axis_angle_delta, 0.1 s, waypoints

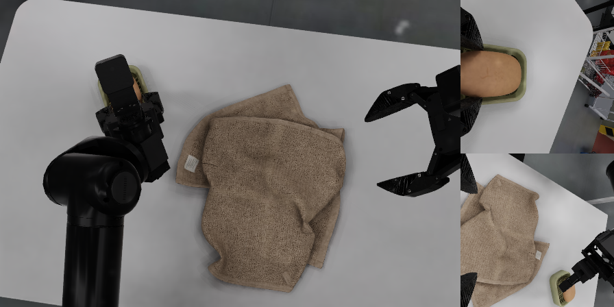R 493 -58 233, -15 65 -74, 97 26 3, 92. L 590 350 50, 58 34 -74, 50 -87 -1, 57. Camera 207 99 1009, 31 5 -95, 15 -99 0

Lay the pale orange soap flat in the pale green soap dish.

right position: 0.1 0.0 0.0; rotation: -0.21 0.09 -0.97 0.5
left position: 0.7 0.3 -1.0; rotation: -0.90 -0.34 0.26 0.7; gripper: 1.6
